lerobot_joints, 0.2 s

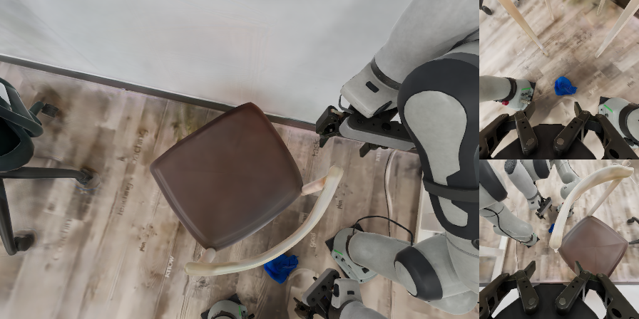R joints -42 -8 34 -67 27 46 -133, 350 -212 678, -24 30 -92, 65 75 7, 87. L joints -12 -78 -61 -141 -41 82 -54, 25 -20 303, 24 23 -94, 20 -96 -18, 87. Camera 330 50 1295, 17 -9 -98, -48 -88 0
{"right_j1.pos": -42.3, "right_j2.pos": -8.5, "right_j3.pos": 33.7, "right_j4.pos": -66.5, "right_j5.pos": 27.1, "right_j6.pos": 45.6, "right_j7.pos": -133.0, "right_grip.pos": 99, "left_j1.pos": -12.3, "left_j2.pos": -78.4, "left_j3.pos": -60.9, "left_j4.pos": -140.6, "left_j5.pos": -41.0, "left_j6.pos": 81.5, "left_j7.pos": -54.3, "left_grip.pos": 100}

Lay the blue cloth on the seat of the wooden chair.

{"right_j1.pos": -41.8, "right_j2.pos": -8.0, "right_j3.pos": 34.2, "right_j4.pos": -67.8, "right_j5.pos": 26.0, "right_j6.pos": 47.5, "right_j7.pos": -136.3, "right_grip.pos": 99, "left_j1.pos": -15.4, "left_j2.pos": -78.3, "left_j3.pos": -69.3, "left_j4.pos": -150.5, "left_j5.pos": -51.8, "left_j6.pos": 91.4, "left_j7.pos": -49.3, "left_grip.pos": 100}
